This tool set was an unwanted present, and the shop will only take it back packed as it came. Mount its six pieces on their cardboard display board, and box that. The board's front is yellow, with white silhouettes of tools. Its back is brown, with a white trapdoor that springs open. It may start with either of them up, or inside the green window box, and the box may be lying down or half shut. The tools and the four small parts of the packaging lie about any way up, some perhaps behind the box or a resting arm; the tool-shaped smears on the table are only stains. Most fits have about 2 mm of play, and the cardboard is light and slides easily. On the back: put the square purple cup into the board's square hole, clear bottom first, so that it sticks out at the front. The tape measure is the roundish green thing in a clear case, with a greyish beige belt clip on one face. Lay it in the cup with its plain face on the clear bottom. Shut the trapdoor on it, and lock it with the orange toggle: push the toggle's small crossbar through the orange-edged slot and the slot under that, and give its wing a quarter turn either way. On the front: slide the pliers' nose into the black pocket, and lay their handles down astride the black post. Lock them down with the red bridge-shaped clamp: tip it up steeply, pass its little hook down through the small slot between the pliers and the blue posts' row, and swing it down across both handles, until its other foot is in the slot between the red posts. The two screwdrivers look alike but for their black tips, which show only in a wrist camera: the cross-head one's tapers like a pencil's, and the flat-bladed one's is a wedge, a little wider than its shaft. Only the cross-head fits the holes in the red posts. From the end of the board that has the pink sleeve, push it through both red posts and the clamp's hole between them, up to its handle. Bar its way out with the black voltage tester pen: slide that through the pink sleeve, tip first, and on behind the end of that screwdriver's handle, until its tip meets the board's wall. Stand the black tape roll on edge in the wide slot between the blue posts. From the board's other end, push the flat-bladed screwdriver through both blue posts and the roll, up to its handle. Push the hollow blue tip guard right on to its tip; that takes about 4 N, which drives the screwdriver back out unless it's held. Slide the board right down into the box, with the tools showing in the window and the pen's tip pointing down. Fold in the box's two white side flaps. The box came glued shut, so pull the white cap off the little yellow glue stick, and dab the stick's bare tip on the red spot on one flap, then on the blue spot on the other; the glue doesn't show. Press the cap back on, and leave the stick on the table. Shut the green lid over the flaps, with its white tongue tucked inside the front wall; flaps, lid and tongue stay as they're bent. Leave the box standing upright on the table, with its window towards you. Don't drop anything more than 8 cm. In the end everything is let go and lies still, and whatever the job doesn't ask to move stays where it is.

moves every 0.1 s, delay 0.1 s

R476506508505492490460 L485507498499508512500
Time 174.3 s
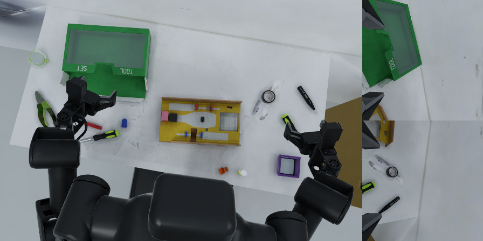C582 R602748286494561579600501507107e575736173 L439745317533557575591501459107e415733200

R452512516511485480460 L470515497498516524500
R433522515506481477460 L461521495497520528500
R432525514500481476460e538484492 L462522493496521527500
R431521516495479476460e555494524 L461522493496521526500
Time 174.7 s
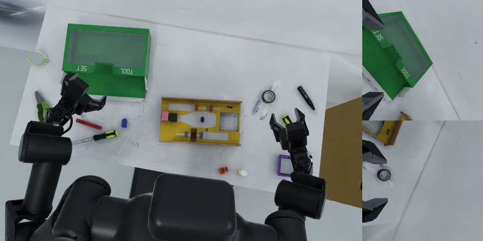C582 R585752293496554584593470523061e577732167 L428749317531567567575526439107e398721200

R434519516491479476465 L461522494495522525500
R439513518488480478481 L460522494495523524500
R442511518485480480493 L460521494495524523500
R447508519483479481500 L460520493494525522500
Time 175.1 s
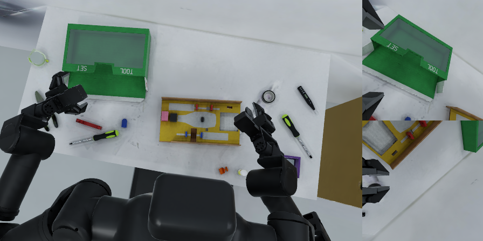C582 R561761298494569572569450553021e596732188 L414757315526580554537543418107e384703202

R452506519481479482500 L460520494494526521500
R459505519479479483500 L459519495494526520500
R452511515473478484500e473479594 L459519495493526518500
R453510516470477485500e470471591 L460518496492528517500
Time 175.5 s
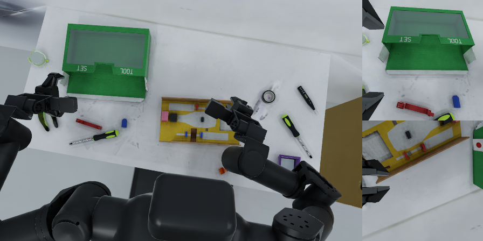C582 R545765303493586550544457579021e598728224 L399765312519590538489541409107e377691211

R457507518469477485500e467467582 L460518496492528516500
R465503521473479488500e466467565 L460517496492528514500
R471502519475483493500 L460517496491529513500
R485500511486491496500 L460518496490529512500
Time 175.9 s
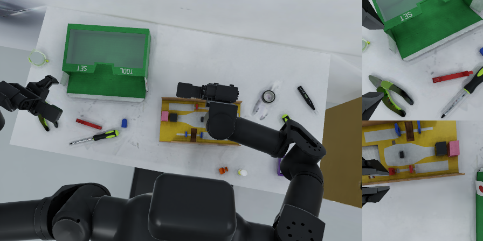C582 R528770307498600507510494599021e586718251 L383772311511597522444524421107e375682227

R496498508 L460518495489529511500
R501500501e504489507 L460518493488530510500
Re505487509 L460518493488530509500
R502498502 L474511495492517506500
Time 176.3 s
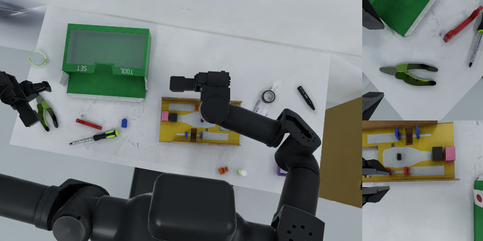C582 R525770309500600499506501600021e582714258 L369779310504600505412506453107e379674250

R502499501 L490504496496504503500
L498501497
hold
hold
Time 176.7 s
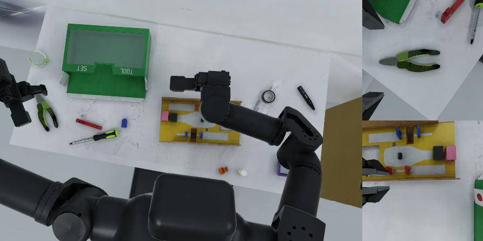C582 R525769309500600499505501600021e583713259 L364781309500600500408500461107e383673258

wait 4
R498514500 L500500500500500500464
R497527499501500501500 L500500500500500500464
R496531496 L500500500500500500472
R497528496e496509494 L500500500500500500490
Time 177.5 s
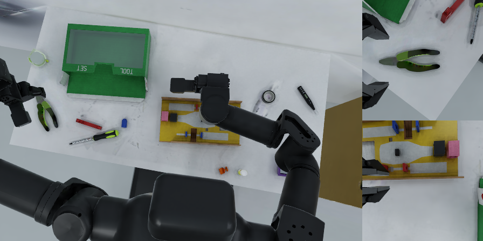C582 R525776309500600501505499600021e582715257 L364781309500600500408500461077e383673258

R498525498e496506496
R499523499
R498514498
R498504499
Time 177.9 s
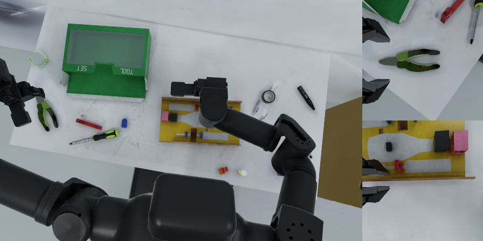C582 R525786309500600501505499600021e580718254 L364781309500600500408500461072e383673258

R498500501
hold
hold
hold
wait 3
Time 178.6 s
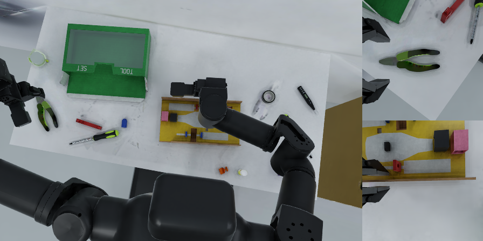C582 R525786309500600500505500600021e580719254 L364781309500600500408500461072e382673258

hold
R500500500501499500479 L527490496498504490460
R500500500501499500479 L554481492496508481460
R501500499500500500489 L565476494497510477460
L565476494497510477479
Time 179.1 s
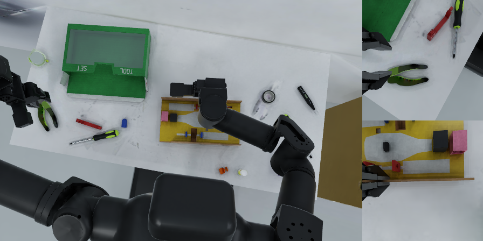C582 R524786309499600501505499600004e580719254 L379776306518598495407515467036e382672258

L564476493498510478490
L564476493499510477500
R502478500 L564476493499509476500
R501456500 L564477492499509477500
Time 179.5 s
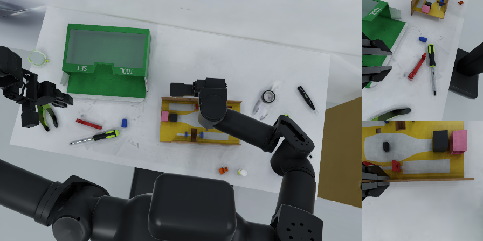C582 R524785308499600500505500600004e581718255 L406766302550586487414547479021e383670259

R502442505502498501497 L564477491500508477500
R506441505503497502496 L564477490500508477500
R519439506505493507497e540465504 L564478490501508476500
R528437506506489511497e554467490 L564478489502507476500
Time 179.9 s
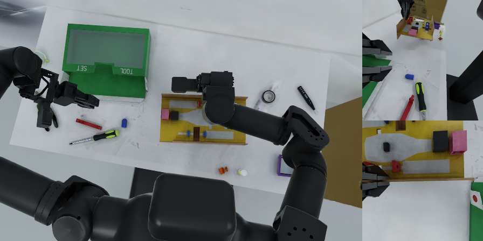C582 R527761308494600501499499600004e592708257 L436754299577560480437577488021e384670261

R536433508509487515497 L563478488502506476500
R535434506510484518497 L564476489502505476500
R530444499512483521497 L564477489503504476500
R524451495515482523497 L564477488503504475500
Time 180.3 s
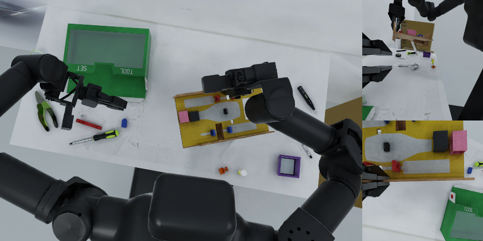C582 R538738309472596508480486597004e610700246 L460745296591535477463593495021e386672264

R517461489517481522497e536494445 L564478487502503476500
R513468488519482522497e528492449 L564478487502503477500
R507477484519483521497 L565486484502502485500
R505484484520485520497 L566494481501501492500
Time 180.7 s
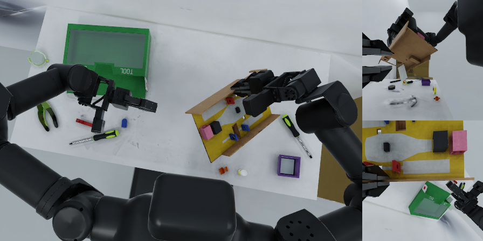C582 R543722305438576518464452580004e624698226 L486736292597505475495600500021e392675271

R499491481522487520497 L538497486500501496500
R495496479523488520497 L511499493
R488505475523489519497
R483510475524491519497
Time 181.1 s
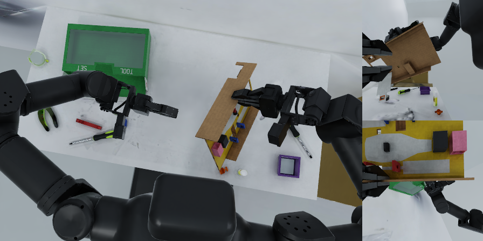C582 R541717297415546525470418548004e627700212 L499735288596500474501600500021e396677276

R472522471523493519497
R464532469523495518497e467554476
R457540467520496516497e454562472
R456543469518498516497
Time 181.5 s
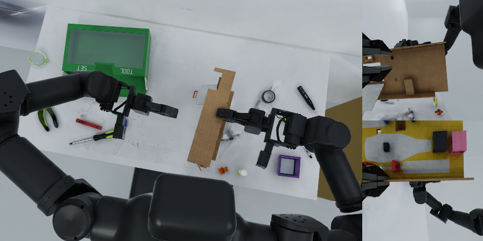C582 R528727285404513526489401511004e619714204 L500735288596500474501600500021e396677276

R474525482509499510497
R492506495501501504497
R501497502
R500498501
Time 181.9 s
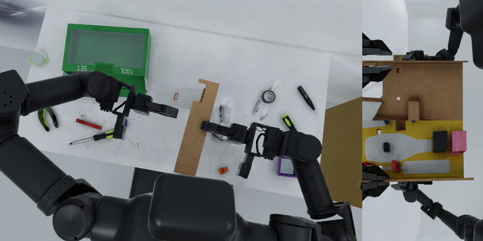C582 R519736279403500526500400500004e607727198 L500735288597500474501600500021e396677276

R500498501
R499498501
R499498501
R499498501
R500498501
R500498501
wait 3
L512501498500501500500
L524501496500502500500
L527500494
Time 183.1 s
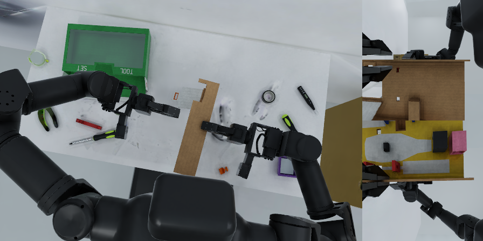C582 R519736279404499526501400500004e607727198 L503735288596500474500600501021e398678277

L524500492
L522500492
L521499492
L512499495
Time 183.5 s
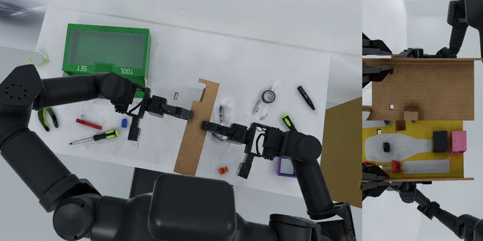C582 R519735279404499526501400500004e607727198 L512736286596500473500600501021e403679281

L504499497
hold
hold
L501499499500501500480
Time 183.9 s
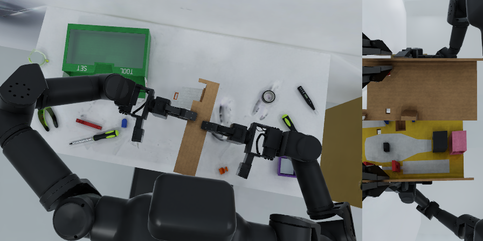C582 R519735279404499526501400499004e607727198 L514736285596500472500600501021e404679282

L500499499500501500480
L500500500500500500490
hold
hold
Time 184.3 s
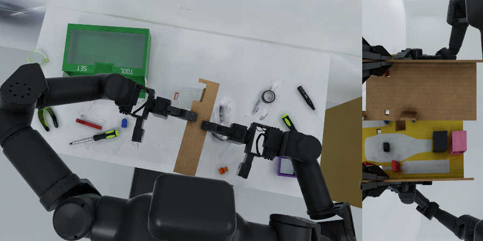C582 R519736279404499526500400499004e607727198 L514735284596500472501600501004e404679282

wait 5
R499500500500499500516
R499500500500499500516
R499500499500500500512
R500504498
R500504499
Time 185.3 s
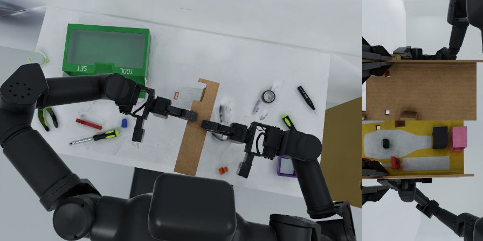C582 R519734279403498526502400499018e607727198 L515735285596500472500600501004e404679282

R500504500
R500505500
R500505500
R501505500
R523505494
R545505487
R557513484498500490500
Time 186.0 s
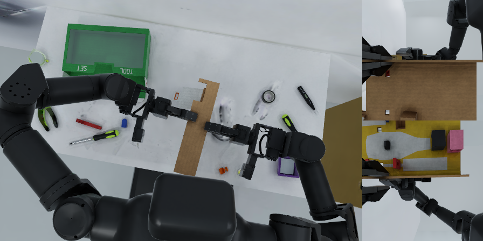C582 R524733277403496526503400498018e609724196 L514735284596499472501600501004e404679282

R557522482496500482500
R556528481495500474500 L500495500513500496498
R553533479494500468500 L499490501527500492498
R552534478493499466500 L500485501531500490497
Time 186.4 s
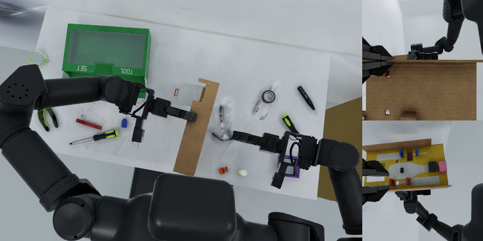C582 R547741270406524525476403503018e622708190 L514735285596501472503599514004e402679281

R551535477493498466500 L501486500531500490498
R552534477493498467500 L501490499531500490498
R552533476493498467500 L500494500531500491498
R552532476493498467500 L499497499531501492498
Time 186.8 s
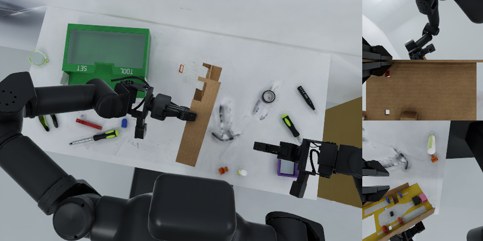C582 R568755262428567520434426511018e629691186 L514732285596501472516580558004e397679276

R552531476493497468500 L500499499531501492498
R552531477492497468500 L500501500531501493498
R552531478492497468500 L499503500531501494498
R552530478492497468500 L499505501531501495498
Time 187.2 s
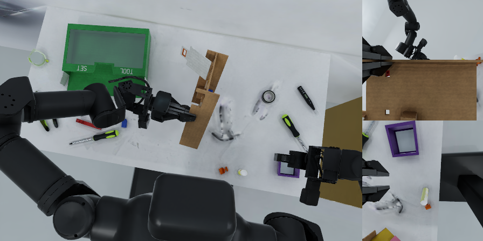C582 R590767253466594509407465514018e630686184 L514732285596505471525542588004e396681275

R552530477491497468500 L498507501531502496498
R529518484494498482500 L498508501532503498498
R508507492497498495500 L499509502532504499498
R503502497e501495502 L499511502531506502498
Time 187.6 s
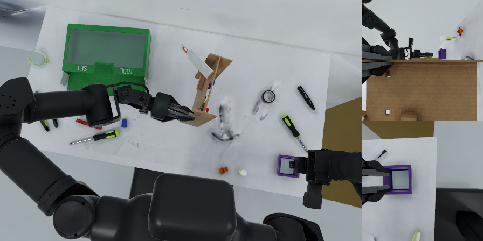C582 R605776247498600501401498513018e632682187 L513735285595515472529496595004e396681274

R504502498 L499513503531506505497
R504501499 L500514504530507510497
R504501499 L500515502528509514498
R504501499 L500516502525510518498
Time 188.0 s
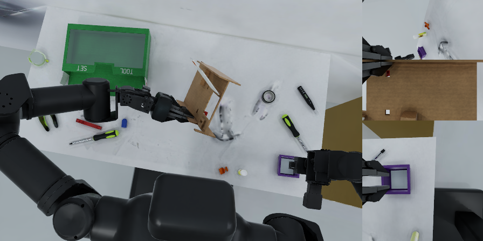C582 R604776246498600500401498512018e632681188 L512743286588539473542460581004e397677276

R504501499 L500519501522509521498
R504501499 L500520500519509525498
R504501499 L499522499516508527498
R503501499 L500522499513507528498
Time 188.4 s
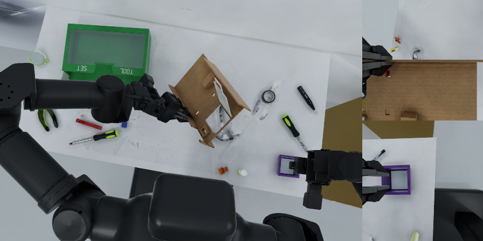C582 R605776246499600500401499512018e632681188 L511755287562577482569459559004e407667283

L499524499511505530498
L499527499511504531497
L500530499510504531497
L501536498508503527498
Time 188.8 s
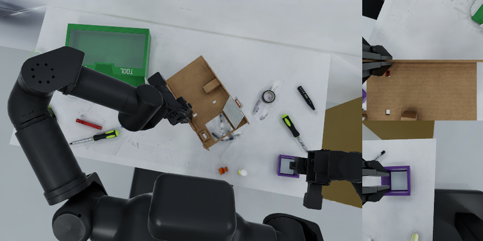C582 R605776246499600500401499512018e632681188 L509765288525596492584482552004e428661293

L502541499507502522497
L501537498503501512498
L501532497500501503497
L499524500e499525501
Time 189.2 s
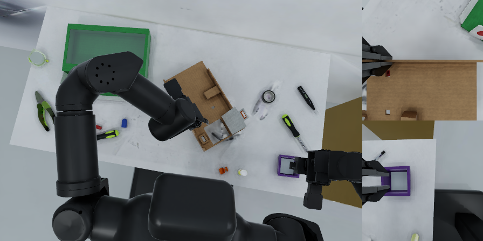C582 R605776246499600500401499512018e632681188 L509780288501600499587500549004e452665297

L499518499e495523500
L500509498
L501502498
hold
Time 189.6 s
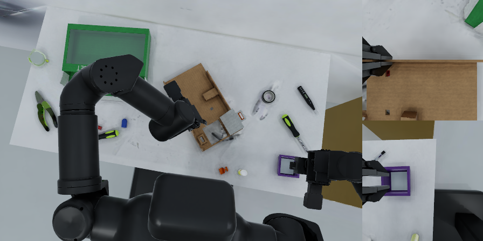C582 R605776246499600500401499512018e632681188 L509786288500600499587500549004e452672297

hold
R500500500500500500540 L501500500500500500514
R500500500500500500540 L501500500500500500512
R500500500500500500540 L501500499500500500509
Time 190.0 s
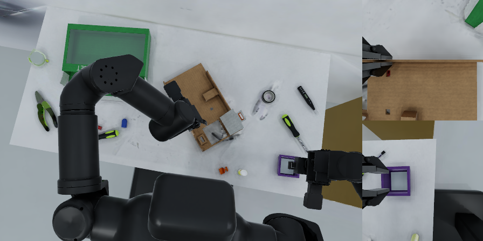C582 R605776246499600500401499512039e632681188 L509786288500600499587500549009e452672297

R500500500500500500540
R500500500500500500540
R500500500500500500528
R500500500500500500513
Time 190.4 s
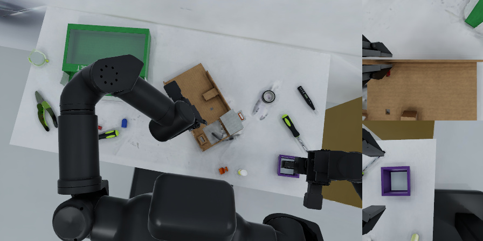C582 R605776246499600500401499512099e632681188 L509786288500600499587500549014e452672297

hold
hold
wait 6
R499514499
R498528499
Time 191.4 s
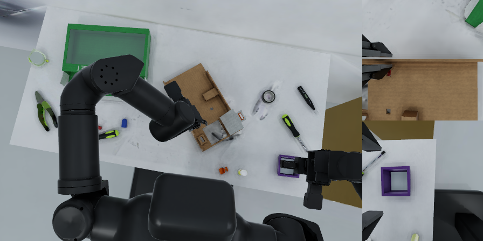C582 R605777246499600500401499512102e632679190 L509786287500600499587500549014e452672297

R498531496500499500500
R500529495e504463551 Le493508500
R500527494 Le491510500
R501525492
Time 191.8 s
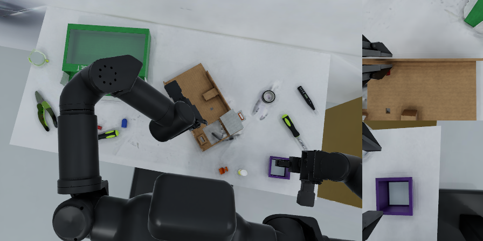C582 R605789247499600502401499512102e634670203 L509786288500600500587500549014e451673297

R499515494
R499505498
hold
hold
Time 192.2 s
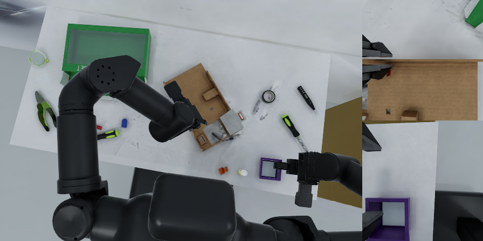C582 R605794245500600500401500511102e634668210 L509786287500600499587500549014e450675297

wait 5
R499483500
R498467499
R482470501
R466479507503501502500
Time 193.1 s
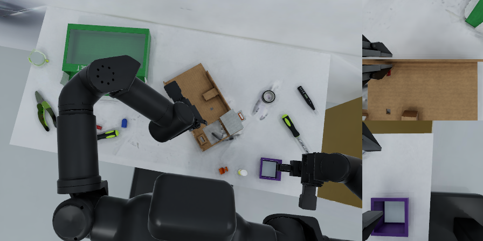C582 R605786243501600498401501511102e634671200 L509786287500600499587500549014e450675297

R461490501e498511491
R461500495
R466512498
R474521500501499503500e485550485
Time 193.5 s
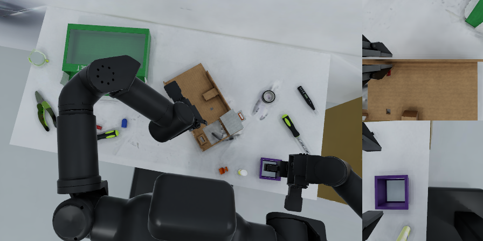C582 R589785243500600500401500511102e632685192 L509786287500600499587500549014e450675297

R490525501
R495526500
R498516500
R498505499
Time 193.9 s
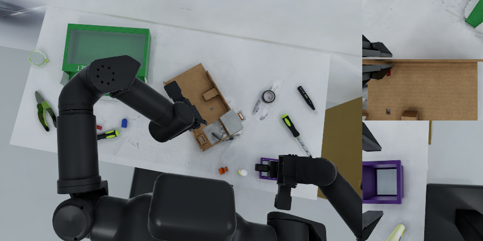C582 R587794243499600500401499511102e627697189 L509786287500600499587500549014e450675297

hold
hold
hold
R499500500500500500460 L499482501
R499500500500500500460 L499465501
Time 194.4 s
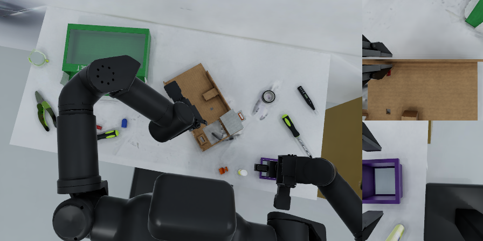C582 R587794243499600500401499511098e627698189 L509785287500600499587501549014e450673297

R499500500500500500460 L489453509506498503500
R499500500500500500460 L477450514510497506500
R499500500500500500460 L462454518513497508500
R499501500500500500460 L452459524516496510500
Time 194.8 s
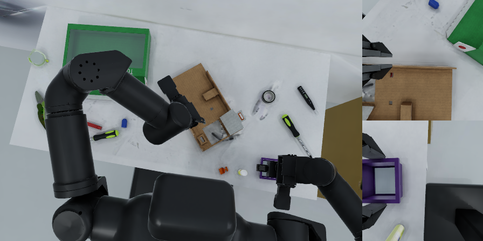C582 R587794243499600500401499511080e627698189 L501767291494599508585501552014e446661296

R499482500 L443469525517495511500
R498464501500501501490 L440476526517494511500
R499458505504504503490 L436483526516494510500
R493468507506504505490 L462491515509497506500e497484495
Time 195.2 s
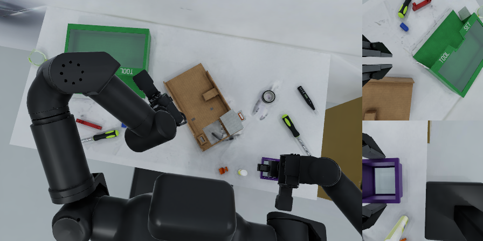C582 R586784244497600502401497514080e630692189 L478755302478593531581500559014e441649294

R484464506507504507490e494500471 L460493515508496506500e498485495
R486473503505505506490e488521462 L474494513507498504500
R482465513508511510490 L460495515507496505500
R471452522512515515490 L446495523509495505500
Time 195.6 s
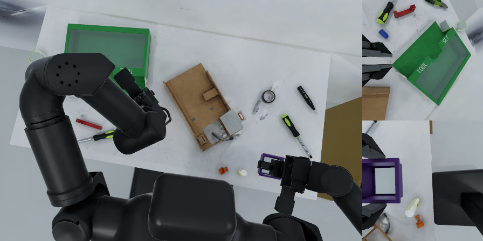C582 R581771247488599511403486522080e629686181 L464753308470587540578498563014e439645292

R460454530512520517490 L432496527510492506500
R454463534508523517490 L432497527509493505500e484486491
R447477535499524511490 L432501527507493504500e487483490
R443489535492525506490 L432500529506493504500
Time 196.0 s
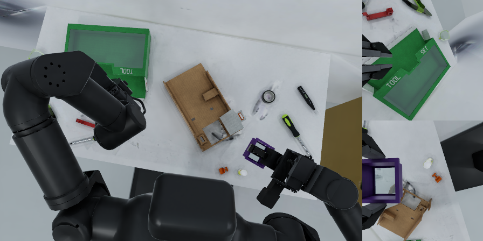C582 R564755260473592529420462546080e623696175 L440752318462579547573494568014e430641289

R443506533485524498490e466588574 L431504528504493502500
R438519536479527493490e429615586 L431507527503493501500
R431535537477524490490e414603595 L431510527501492500500
R430547532477518488490e435552615 L433512527499493500500e489500495
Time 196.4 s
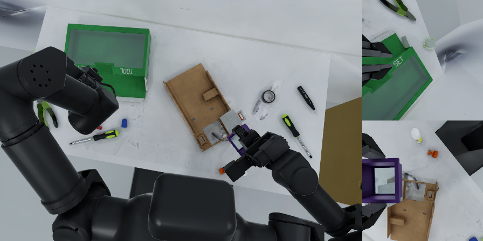C582 R551761271488598518441478578080e615717195 L414756329457577547567492574014e423639285

R452548521486509491490e467513580 L433515527497493499500e491505498
R483549512493504492490e485501539 L433517527496494498500
R496528504497501496490 L435525525495494498500
R500508500 L438530523494494498500
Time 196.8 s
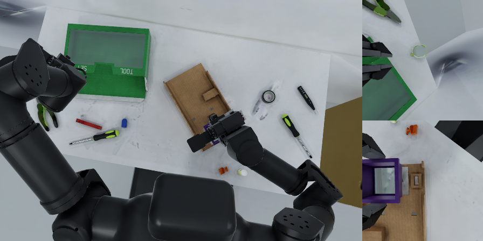C582 R536779278499600501451499587080e600729222 L389763340456581539561494579014e417643284

L445539520493495497500
Re507492508 L448545519493495497500e493559509
Re507492508 L470529511496497498500e500539507
R502500501 L489508505
